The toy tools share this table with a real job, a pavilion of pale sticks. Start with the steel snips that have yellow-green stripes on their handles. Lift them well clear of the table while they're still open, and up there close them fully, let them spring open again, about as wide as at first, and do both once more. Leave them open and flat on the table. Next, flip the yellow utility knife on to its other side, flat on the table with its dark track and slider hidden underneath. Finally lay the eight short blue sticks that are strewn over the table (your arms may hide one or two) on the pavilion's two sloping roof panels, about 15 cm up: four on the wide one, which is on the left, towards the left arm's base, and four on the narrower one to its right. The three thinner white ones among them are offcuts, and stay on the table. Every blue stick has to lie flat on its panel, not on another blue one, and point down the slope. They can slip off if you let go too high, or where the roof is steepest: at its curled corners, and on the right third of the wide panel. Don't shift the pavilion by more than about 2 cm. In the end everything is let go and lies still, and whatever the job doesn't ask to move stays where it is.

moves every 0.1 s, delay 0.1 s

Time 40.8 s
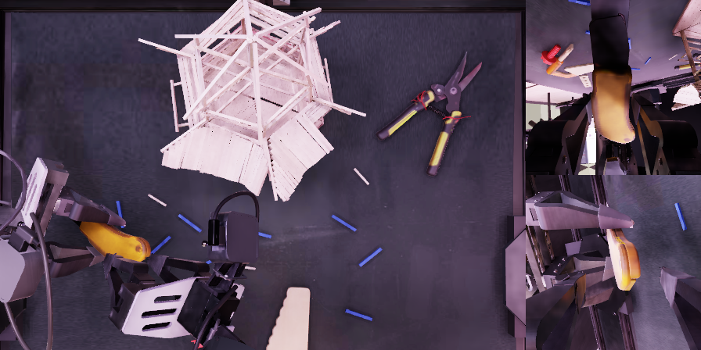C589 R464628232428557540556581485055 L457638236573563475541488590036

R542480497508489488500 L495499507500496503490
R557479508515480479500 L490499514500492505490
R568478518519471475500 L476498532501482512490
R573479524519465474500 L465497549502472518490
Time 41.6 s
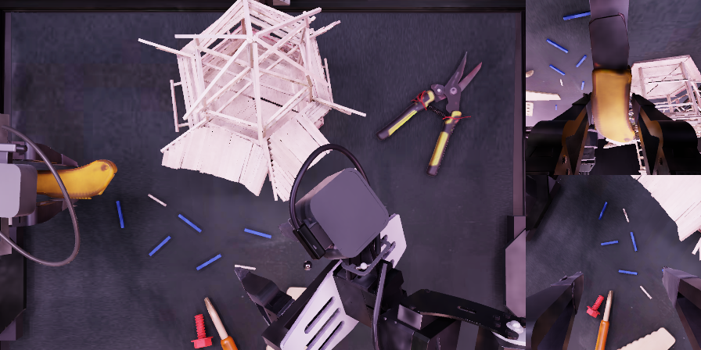C589 R505607238431570519562543566056 L442639256555583504494498600036

R547468507525457509500 L473527549496459515490
R539468506524462513500 L477531547495458513490
R525476504518474512500 L482535542496457509490
R515485503512483510500 L486537538496456507490
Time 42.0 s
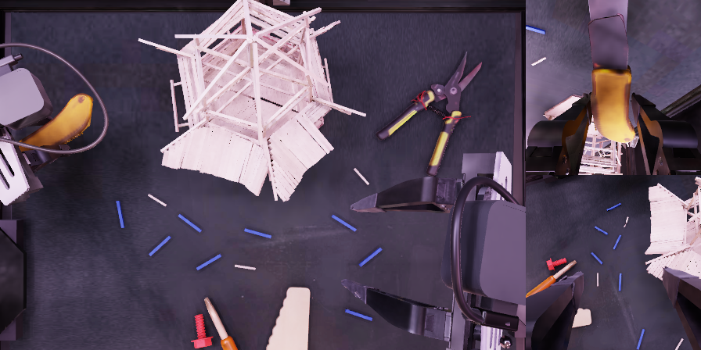C589 R523593240418557502512513598056 L434649272532593520444502583036

R504498500504491505500 L490537531498456505490
R499505500498497501500 L494535526499457504490
R496509502496500498500 L498534519500467502490
R495510501496500498500 L499534515501476502490
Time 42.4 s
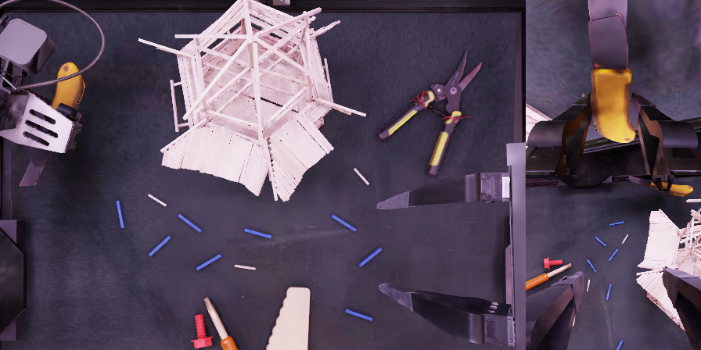C589 R526588240414550497499504600056 L430663282513595527407503537036

R495510502497500498500 L499531510502488501490
R495509503497501498500 L500527506502497501490
R495509503497501498500 L500519502
R497507502 L498514498
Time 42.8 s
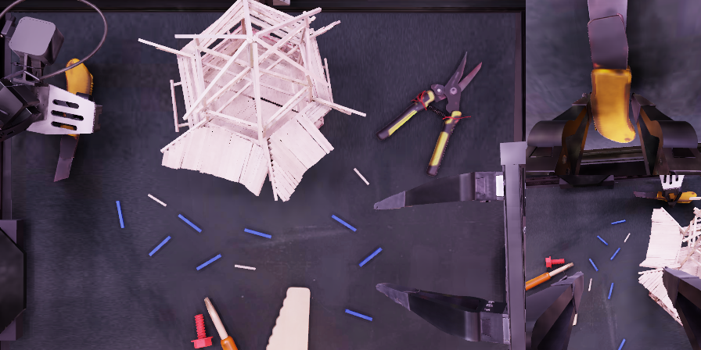C589 R526589240414551496499505600056 L431673285508595529402502520036

R498503501 L498507498
L497504497
L497502497
L497502497
